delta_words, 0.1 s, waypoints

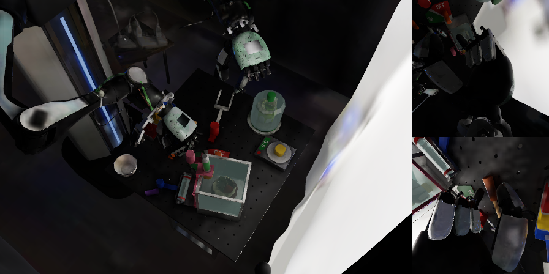R -97 879 462, 8 98 15, -86 -1 51, 30, tips 42 102 68, 45 45 74, 24 75 5, 38 75 -8, 53 71 -22. L 72 729 592, -52 78 -37, 58 0 -82, 35, tips 21 -103 76, 22 -42 77, 16 -73 12, 32 -74 0, 49 -73 -10. Camera 902, 0 87 50, 100 0 0

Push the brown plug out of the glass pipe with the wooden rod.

R down 7 tipaway 0 open 6t500499500i500501500 L right 0 tipaway 0 open 6t500501500i500499500
